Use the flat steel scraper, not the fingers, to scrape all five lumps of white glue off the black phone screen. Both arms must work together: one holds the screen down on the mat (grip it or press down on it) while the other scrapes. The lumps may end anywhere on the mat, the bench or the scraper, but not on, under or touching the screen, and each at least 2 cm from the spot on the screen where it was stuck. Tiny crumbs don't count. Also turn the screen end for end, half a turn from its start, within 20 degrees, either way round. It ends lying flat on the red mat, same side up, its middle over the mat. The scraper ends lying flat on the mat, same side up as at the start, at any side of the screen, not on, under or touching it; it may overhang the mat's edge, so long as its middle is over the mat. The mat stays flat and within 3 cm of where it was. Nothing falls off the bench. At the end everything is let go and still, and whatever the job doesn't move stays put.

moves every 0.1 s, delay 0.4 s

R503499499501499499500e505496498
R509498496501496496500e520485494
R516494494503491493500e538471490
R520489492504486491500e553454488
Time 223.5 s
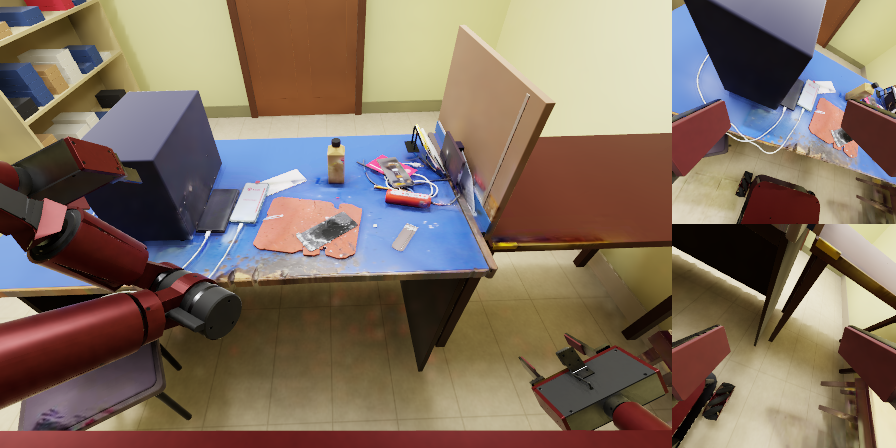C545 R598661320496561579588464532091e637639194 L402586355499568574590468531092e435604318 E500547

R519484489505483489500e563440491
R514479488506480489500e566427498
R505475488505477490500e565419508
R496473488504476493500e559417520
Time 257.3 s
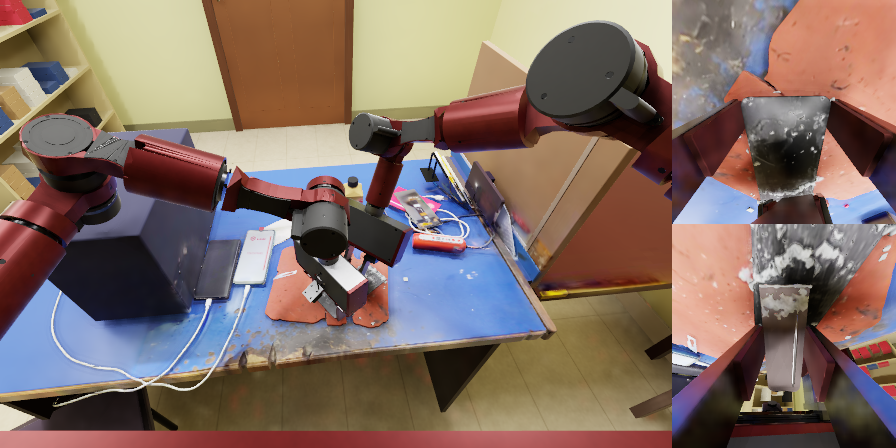C545 R504636351471587460580499440031e563528326 L495644340500600499436500577067e421547333 E500547

R502505503
R505502506
R508501508
R510501509
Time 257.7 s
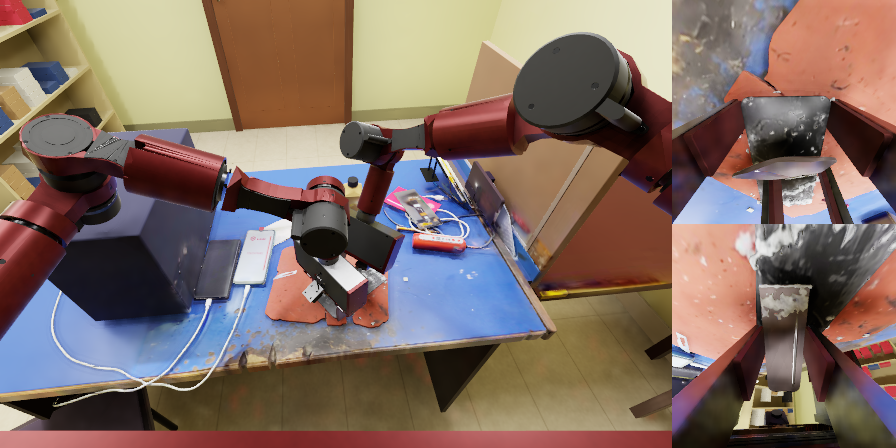C545 R500639349471587460580499440031e561530325 L495644340500600499436500577067e421547333 E500547

R510501509
R510500510
R510500510
R510500510
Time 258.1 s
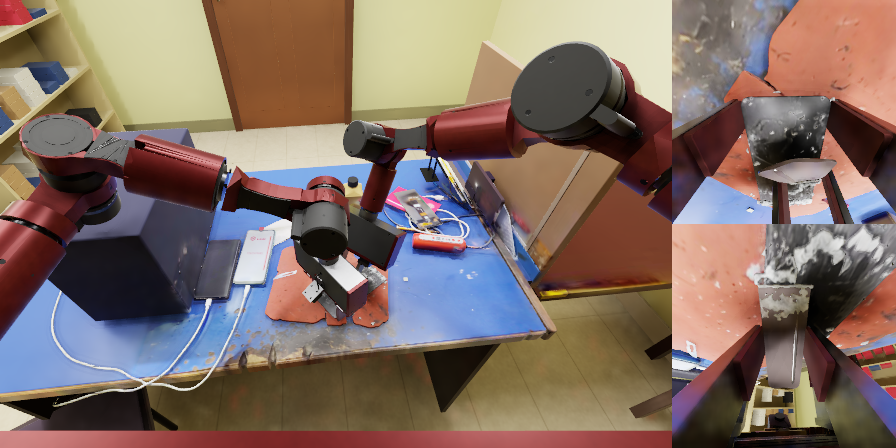C545 R503640352471587460580499440031e562532327 L495644340500600499436500577067e421547333 E500547

R509500510
R509501510
R510501510
R510500510
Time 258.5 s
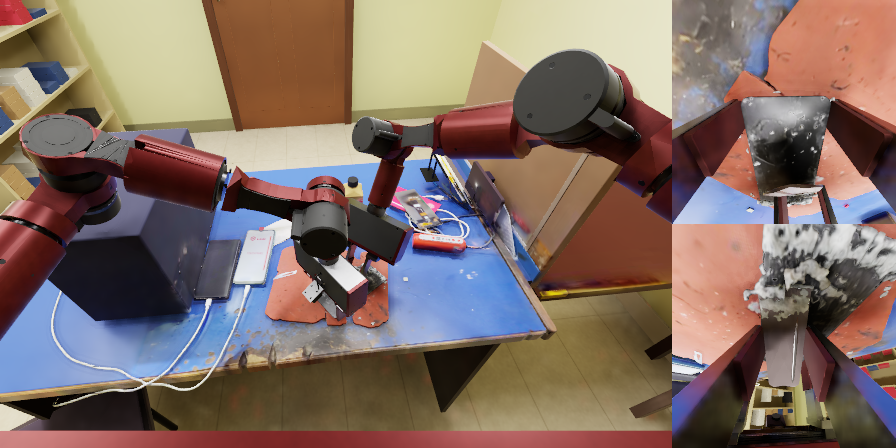C545 R507640356471587460580499440031e564534328 L495644340500600499436500577067e421547333 E500547

R509500509
R509501509
R508501508
R507501507
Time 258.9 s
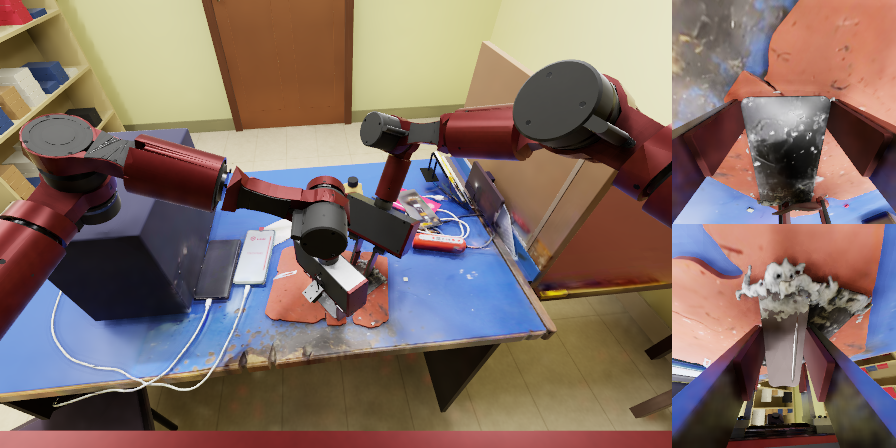C545 R511640360471587460580499440031e566537329 L495644340500600499436500577067e421547333 E500547

R501497501
R497493496
R495493492501503500490
R496495490501505500490
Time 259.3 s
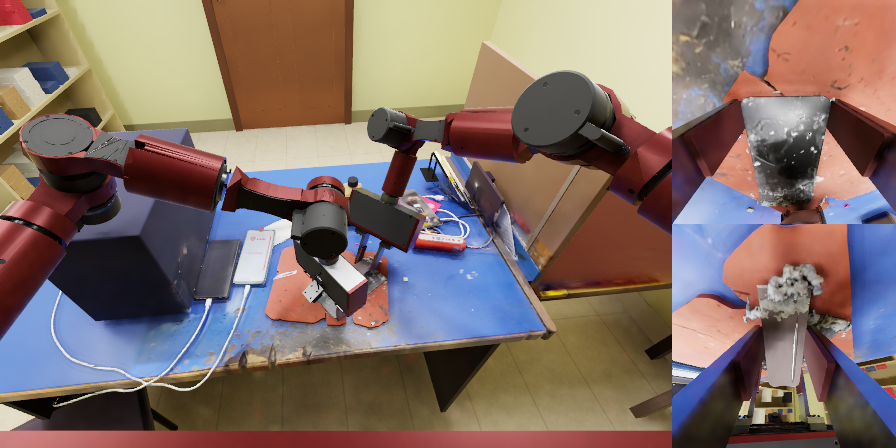C545 R514640364471587460580499440031e567538330 L495644340500600499436500577067e421547333 E500547

R497496490500504500490
R497498489500504500490
R497499489500506500490
R497499490500507500490
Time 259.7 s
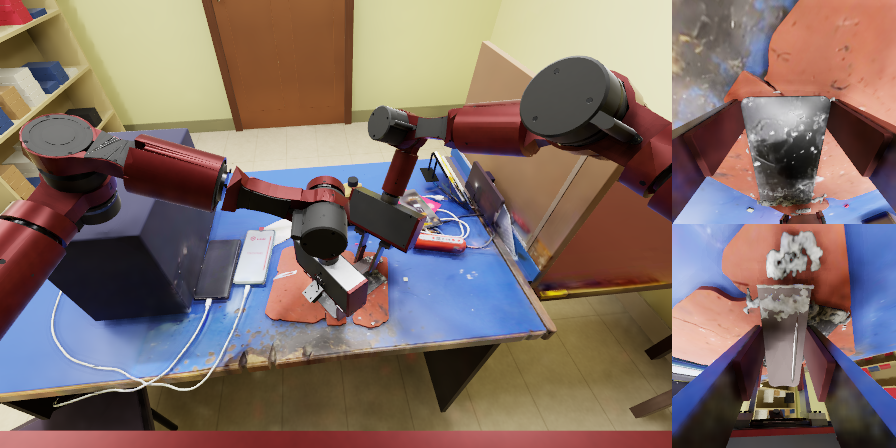C545 R513639362470587462578500438031e568535329 L495644340500600499436500577067e421547333 E500547

R497499489500506500490
R497499489500505500490
R497500490500504500490
R497502490500504500490
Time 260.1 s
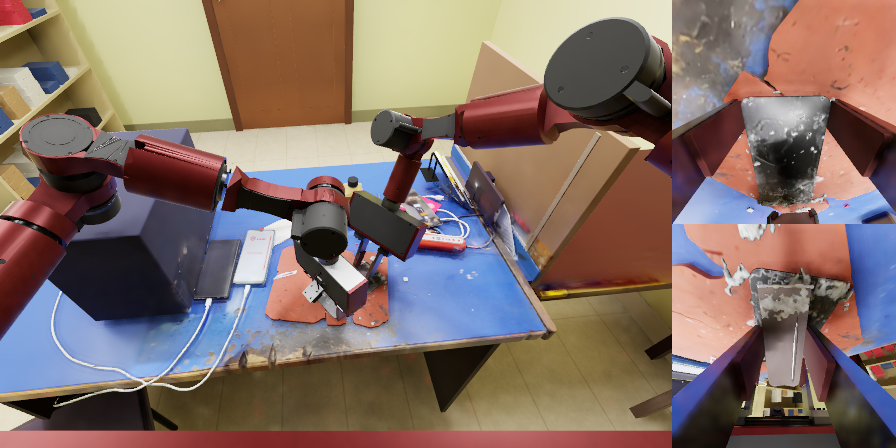C545 R512638357467587464573500432031e569528328 L495644340500600499436500577067e421547333 E500547

R498503491500504500490
R498504493
R500505497
R502506500
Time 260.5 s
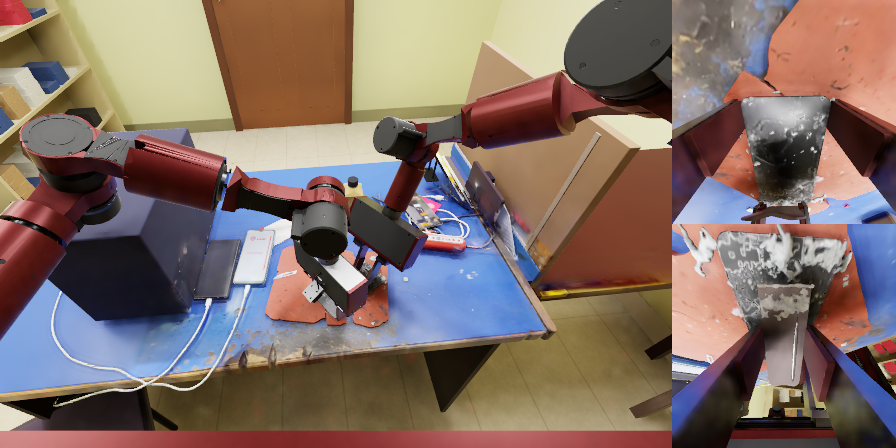C545 R510638352464587467567499426031e570522327 L495644340500600499436500577067e421547333 E500547

R506504504
R509502508
R511501509
R511501508
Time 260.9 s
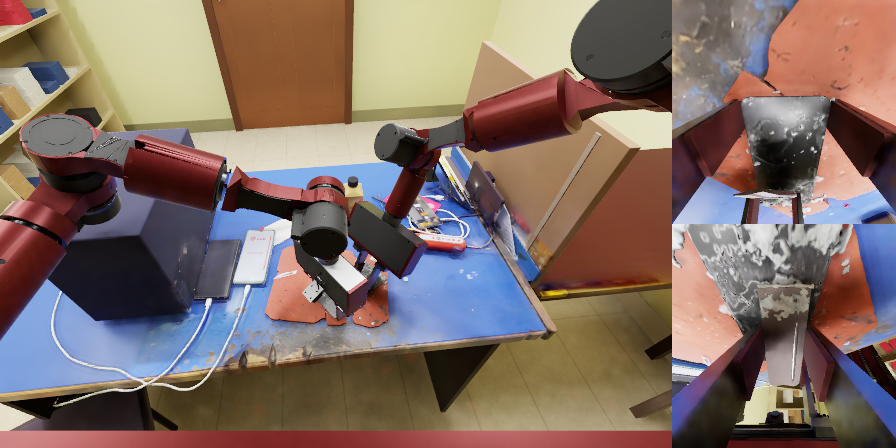C545 R510640350463587468566500425031e571521327 L495644340500600499436500577067e421547333 E500547

R510500509
R510500509
R506500505
R506500505
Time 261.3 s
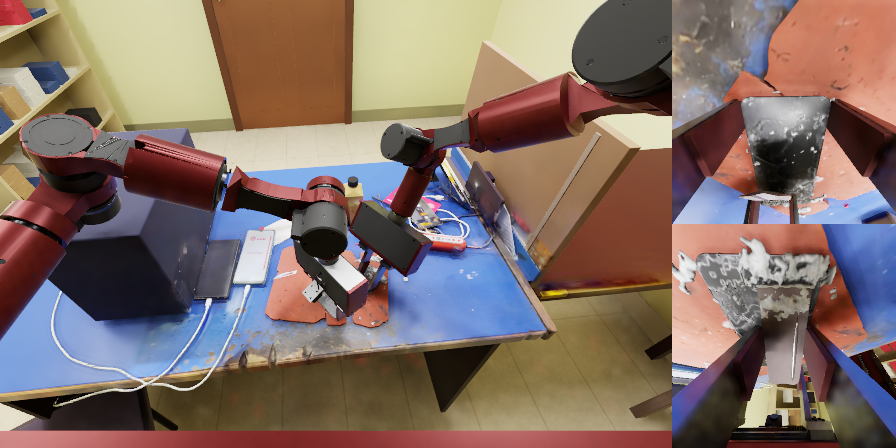C545 R514640353464587467566499425031e573523328 L495644340500600499436500577067e421547333 E500547

R507500506
R506501504
R505501504
R506500505
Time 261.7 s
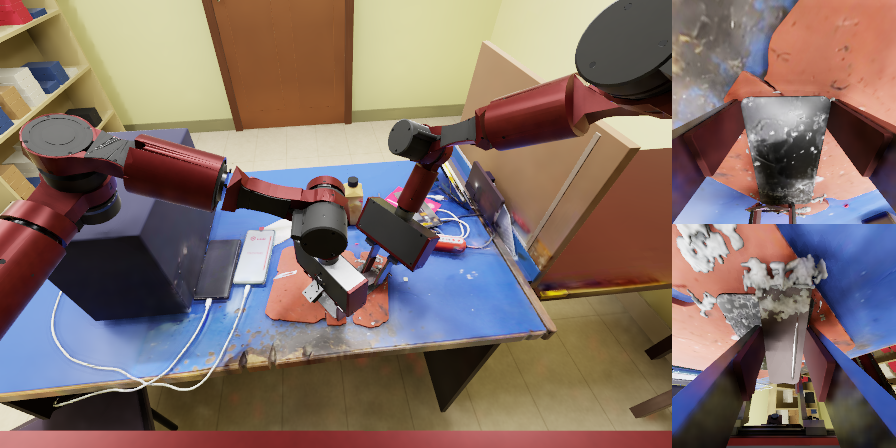C545 R517640355464587467566499425031e575524329 L495644340500600499436500577067e421547333 E500547

R503500503
R499497499
R496494496
R495491496
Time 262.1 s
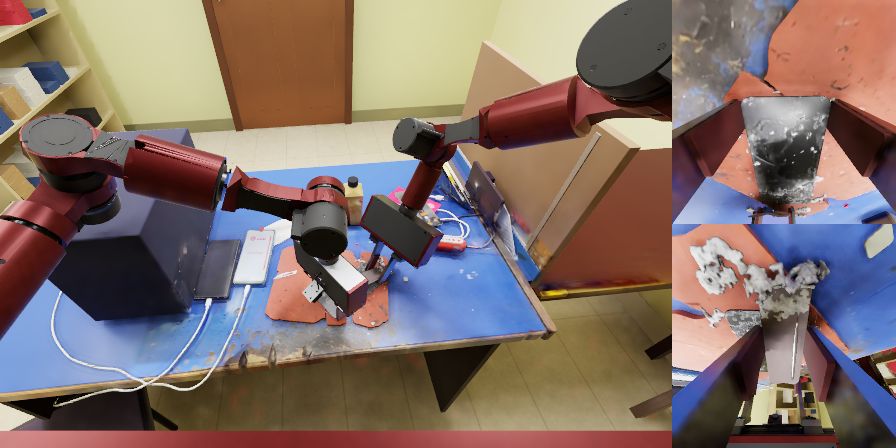C545 R519640357464587467566499425031e576525329 L495644340500600499436500577067e421547333 E500547

R494489498
R494488500
R493488500
R496493500
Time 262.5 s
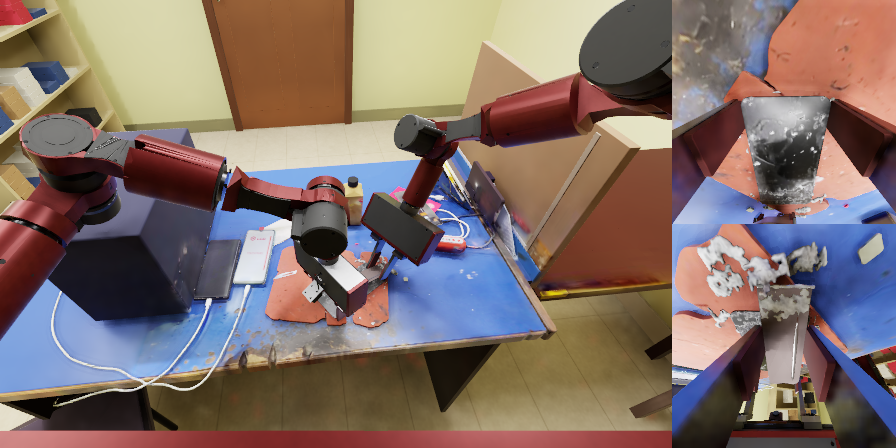C545 R519638358464587468566500425031e576523329 L495644340500600499436500577067e421547333 E500547

R499498500
hold
hold
R498501500501500499490e499500500
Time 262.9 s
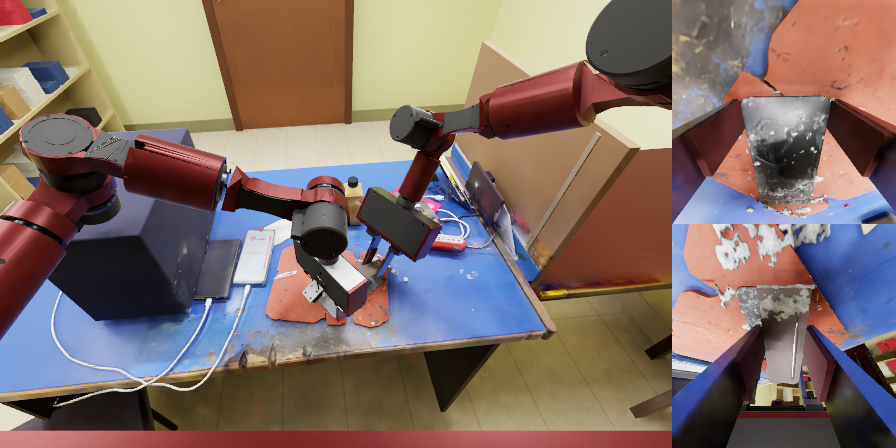C545 R517635357464587467566499425031e575521328 L495644340500600499436500577067e421547333 E500547

R493505502502499497490e493504500
R486508505503498494490e486511500
R480510508505497492490e480516499
R477511511507497491490e477518498
R475510513508499491490e476520497
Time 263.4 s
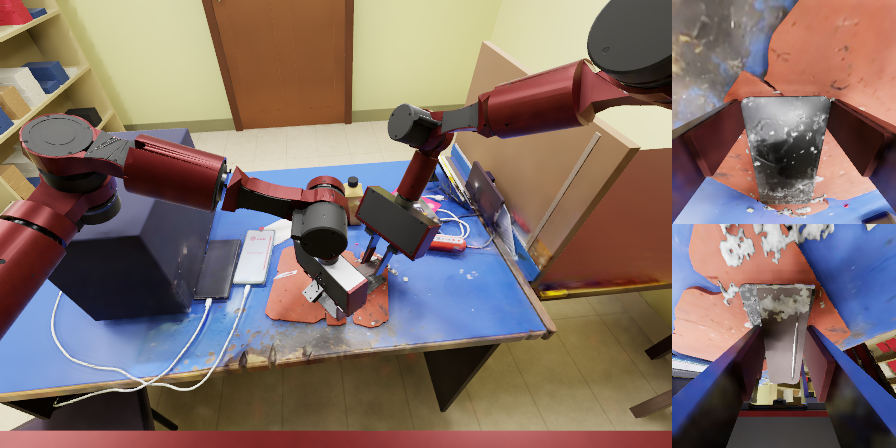C545 R516635357466589468566499425031e573522327 L495644340500600499436500577067e421547333 E500547

R474508514509501492490e476519496
R477506514508501493490e479517495
R482504511506501495490e483515496
R488502506504502497490e490508497
